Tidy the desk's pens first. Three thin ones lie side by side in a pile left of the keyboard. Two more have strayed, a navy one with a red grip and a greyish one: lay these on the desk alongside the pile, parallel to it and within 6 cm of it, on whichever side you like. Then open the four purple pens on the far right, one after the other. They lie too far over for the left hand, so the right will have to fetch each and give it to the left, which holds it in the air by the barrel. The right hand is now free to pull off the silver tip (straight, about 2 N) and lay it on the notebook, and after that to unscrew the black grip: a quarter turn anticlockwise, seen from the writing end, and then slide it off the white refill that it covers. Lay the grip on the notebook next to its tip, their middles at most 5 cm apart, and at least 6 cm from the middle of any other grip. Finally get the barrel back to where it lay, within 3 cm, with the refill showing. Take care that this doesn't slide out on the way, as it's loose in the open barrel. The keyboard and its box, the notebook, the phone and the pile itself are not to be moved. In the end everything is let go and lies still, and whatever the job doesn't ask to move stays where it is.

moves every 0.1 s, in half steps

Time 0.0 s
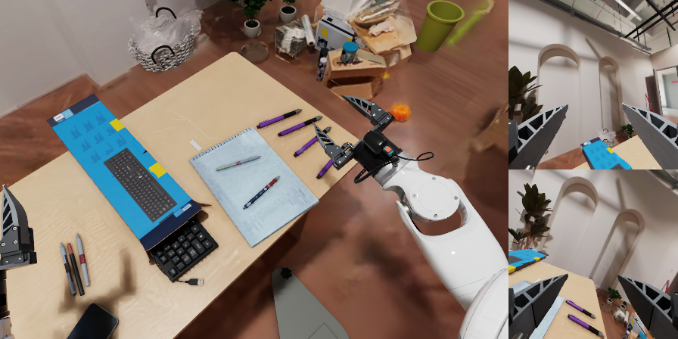C558 R541629363437493577572460556083e607634238 L407597296477468592597504526084e469643179

R494510498489500494460
R487522494480500489460
R467536486460496480470
R456558482442496470489
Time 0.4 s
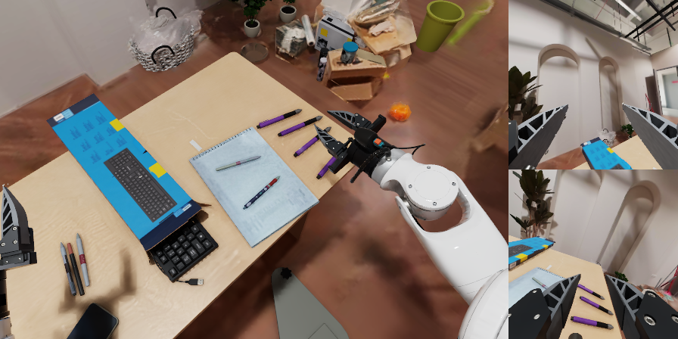C558 R538637362438520576568466565041e610632243 L407597296477468592597504526084e469643179

R447554477439494468500
R444558477434492467500
R445558478434492467500
R447562483434494464500
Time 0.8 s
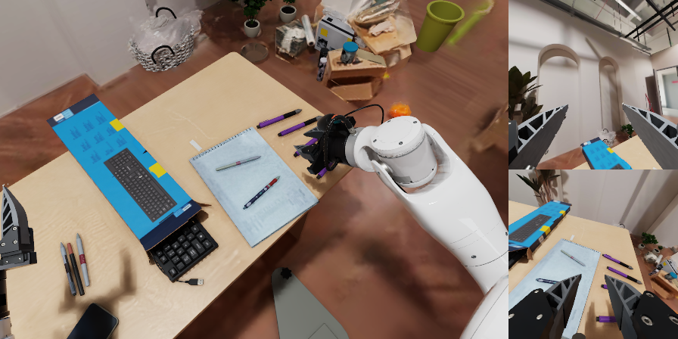C558 R528650358445565553560487579040e612627267 L407597296477468592597504526084e469643179

R453556485447480467500
R468578479446466458500e524304698
R486576486462444458500e497312665
R507558504484430472500e472378607
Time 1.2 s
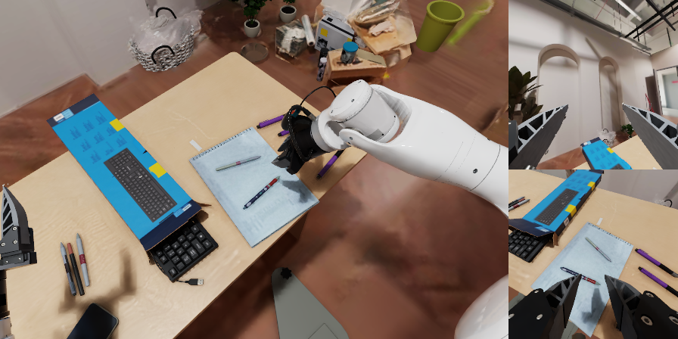C558 R517660352447583518532501595040e613603296 L407597296477468592597504526084e469643179

R509550502492418481500e454454566
R500546497496414486500e434504552
R486544491496412489500e415528550
R481542492496416492500
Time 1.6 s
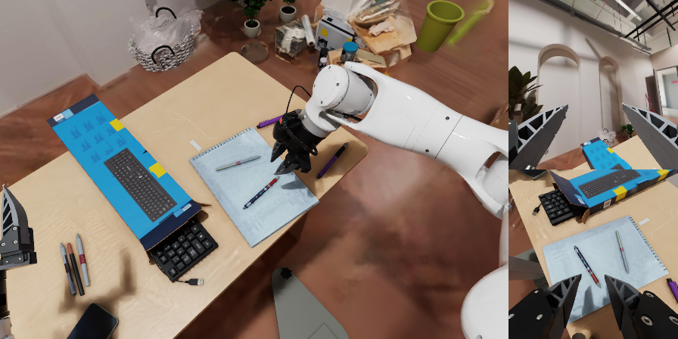C558 R515669351454588484472502596040e600601306 L407597296477468592597504526084e469643179

R477534494495424493500
R478532495495428493500
R481524498497446497500
R486518499497462497500
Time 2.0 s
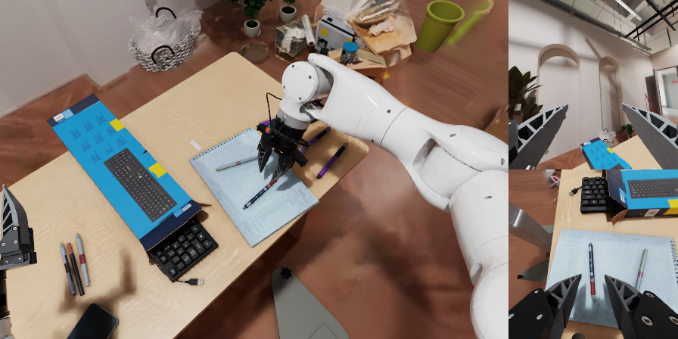C558 R512674349468588465433506574040e583605312 L407597296477468592597504526084e469643179

R497510500498482499500e469488513
R496504499e494486508
R507502504
hold
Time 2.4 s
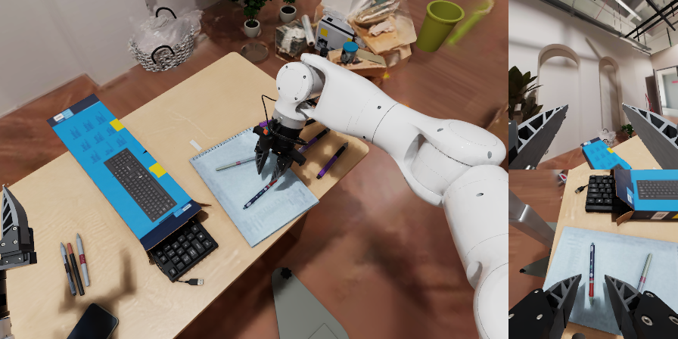C558 R511675349472588462428507569040e579603314 L407597296477468592597504526084e469643179

hold
hold
R500510497501502498490
R499520492501502498490
R499536486498502499494
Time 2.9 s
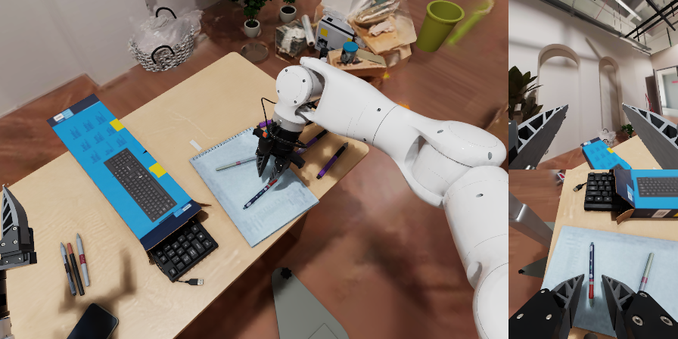C558 R511677348471588463428506569031e579604314 L407597296477468592597504526084e469643179

R499548486498504499500
R499540489e499498502
R501524493e498490506
R506508502
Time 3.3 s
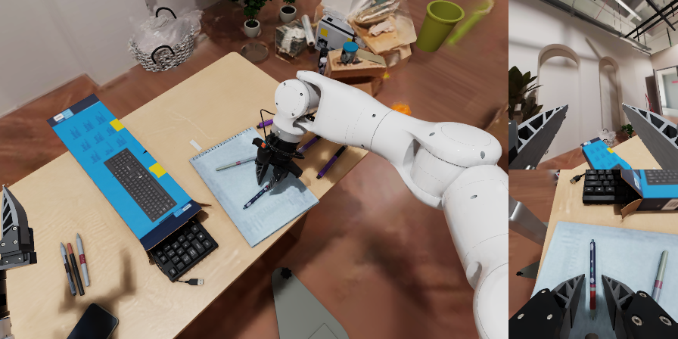C558 R510684346471588462430507571030e578604314 L407597296477468592597504526084e469643179

R504504501
hold
hold
R500506500
R500512500
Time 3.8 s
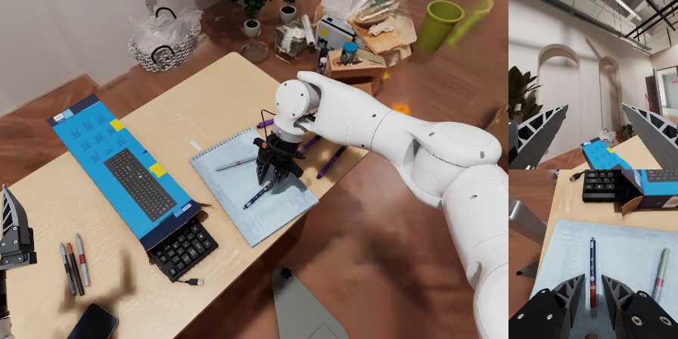C558 R511685347471588463430507571030e578604314 L407597296477468592597504526084e469643179

R498510499
R498512496
R500516497
R500514497e496492505
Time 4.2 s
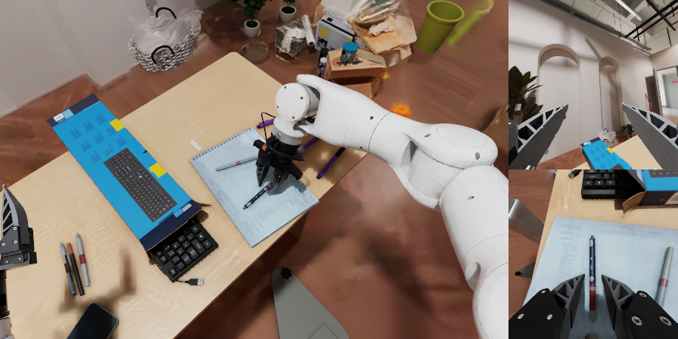C558 R510687347471588463430507571030e577605314 L407597296477468592597504526084e469643179

R500514497e495490506
R503516500
R500500500
R500500500500500500500
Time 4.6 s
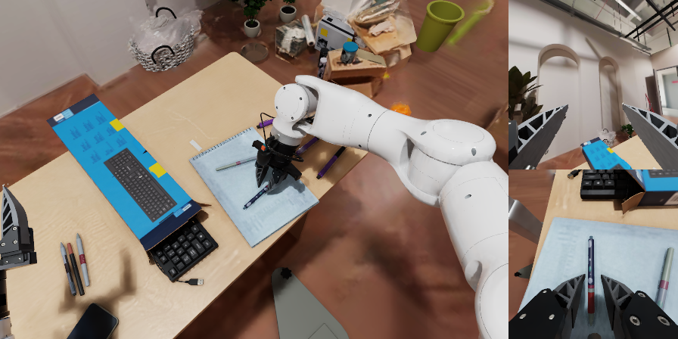C558 R510687347470588462430507571028e577603314 L407597296477468592597504526084e469643179

R501500498
hold
hold
hold
hold
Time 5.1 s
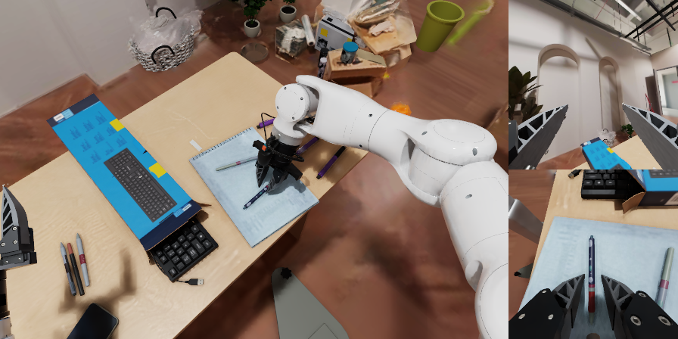C558 R510687347470588462429506571029e577603314 L407597296477468592597504526084e469643179

R498500499500500500471
R498500499500500500471
R500500500500500500484
R500500500500500500491
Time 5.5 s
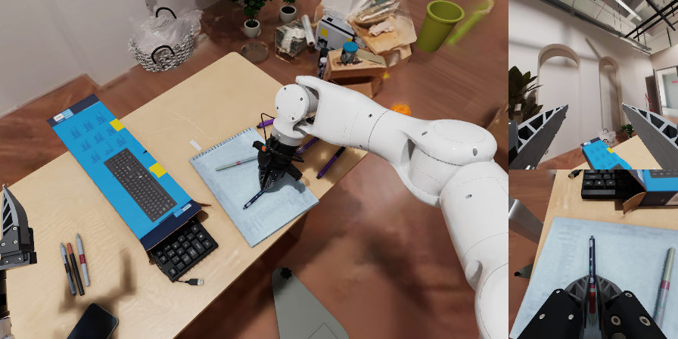C558 R510688346470588462429507571009e577603314 L407597296477468592597504526084e469643179

R500500500500500500491
R500500500500500500491
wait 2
R500488500
R497476500
R476448491502514501491
R457426480503526503491
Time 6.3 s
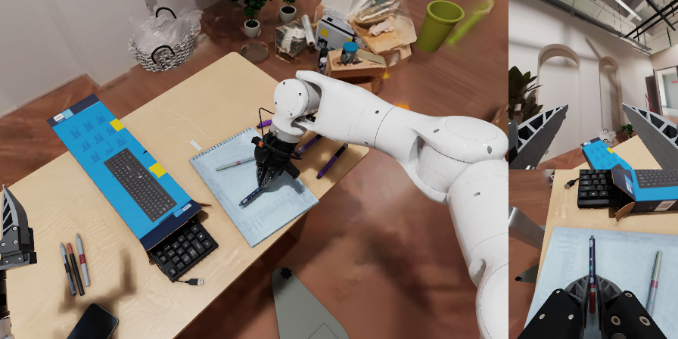C558 R507681345468588465436507576009e581601314 L407597296477468592597504526084e469643179

R433412465507536504491
R413408455509548505491
R399426440504554508491
R395446435498556509491
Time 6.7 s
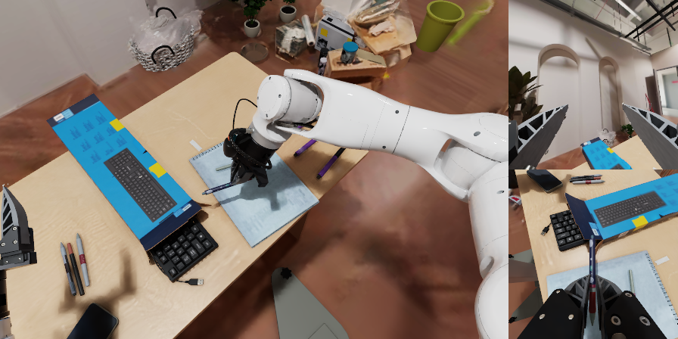C558 R489665338455588485470502596009e587600313 L407597296477468592597504526084e469643179

R386472427491558508491
R376486424485560511491
R373496422481562513491
R370498425482572509491e411548489
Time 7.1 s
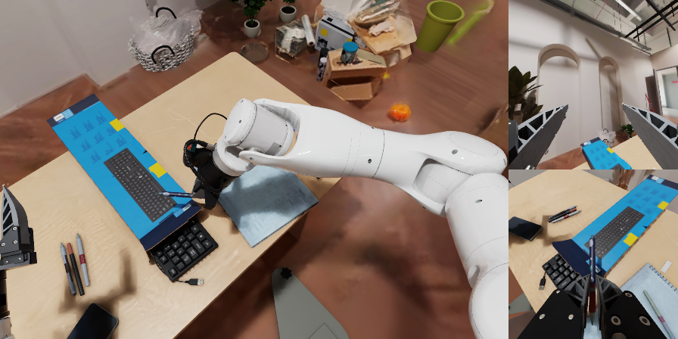C558 R468661328444583498507508599009e579608311 L407597296477468592597504526084e469643179

R353502408478584508491e377578467
R339506391472594506491e347594444
R332520380465602505491e322600421
R332534370459608503491e302596395
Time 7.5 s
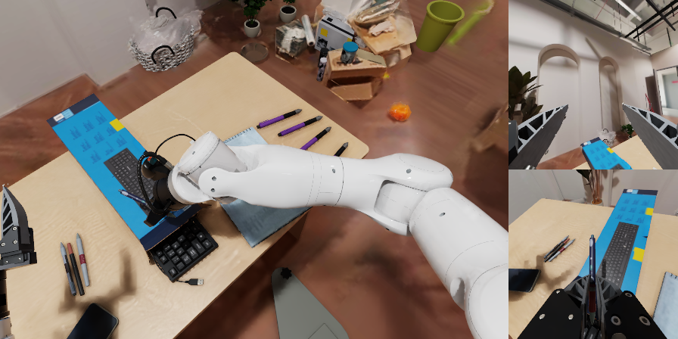C558 R444659320437576515542518589009e562618305 L407597296477468592597504526084e469643179

R346574369452602499491e309586377
R365604368449586499491e328564366
R406596397463548501491e389532399
R444574462480532502491
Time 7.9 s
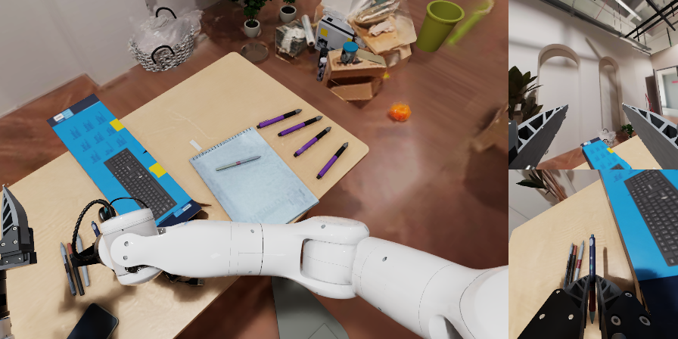C558 R421676301445580524578539549009e535628286 L407597296477468592597504526084e469643179

R467540483490516502491
R488518490496506499491
R496504499
R496498499
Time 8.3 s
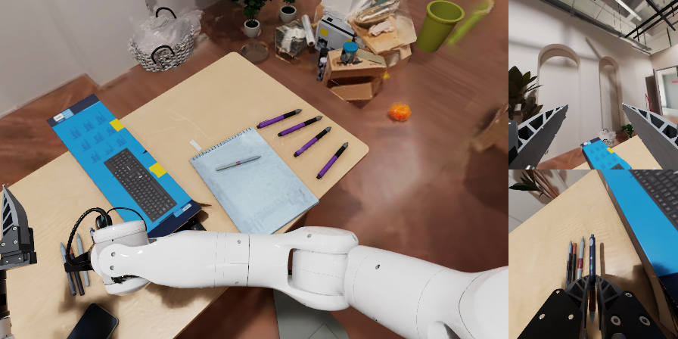C558 R418680299446581524580540544009e531628282 L407597296477468592597504526084e469643179

hold
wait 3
R493504496
R485508490
R473516483502502501491
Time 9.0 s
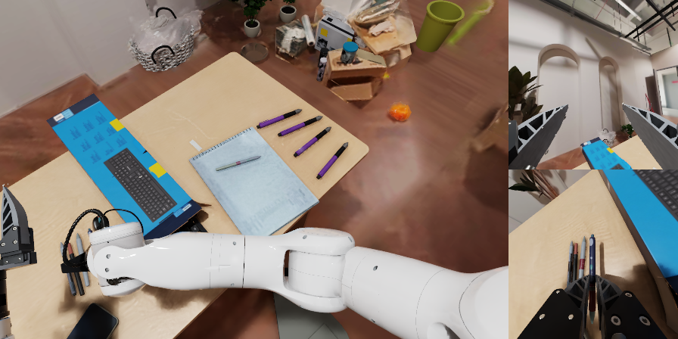C558 R416680298446581524581541543009e529628281 L407597296477468592597504526084e469643179

R465522476502504501491
R475526480
R488528490
R496528499
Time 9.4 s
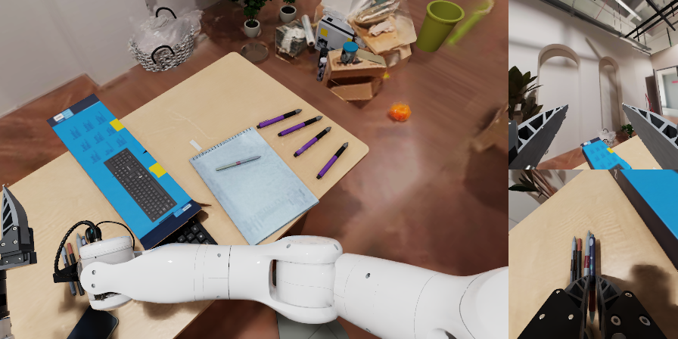C558 R411686295446580525581541542009e525626277 L407597296477468592597504526084e469643179

R498524499
R501514498
R501506498
R500502497500500500514
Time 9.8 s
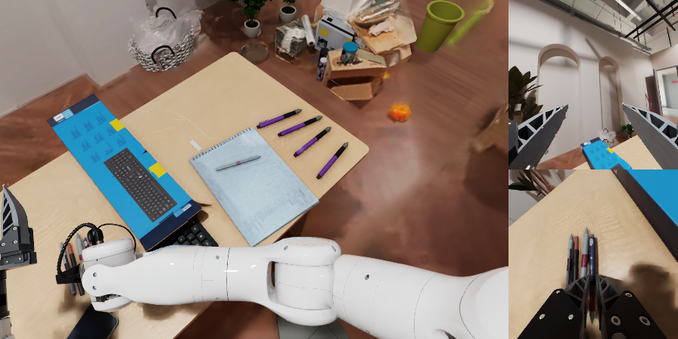C558 R411688295446581525581541542010e524626277 L407597296477468592597504526084e469643179

R500502497500500500508
R500502497500500500505
hold
hold
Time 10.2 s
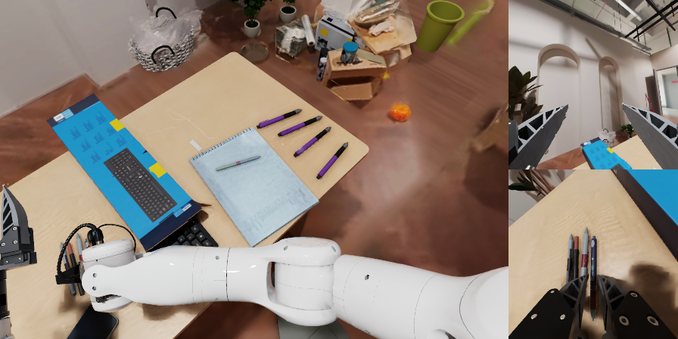C558 R411688295446581526581541542017e524626277 L407597296477468592597504526084e469643179

hold
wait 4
R505492497500500500522
R511482496500500500522
R529454506506494499513
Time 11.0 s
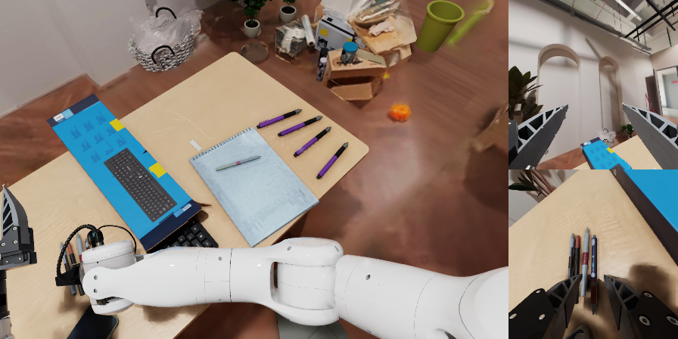C558 R413685294447581526581540543038e527627278 L407597296477468592597504526084e469643179

R544434516508490499500
R555410537518482500500
R562398554525476497500
R573410572527470496500
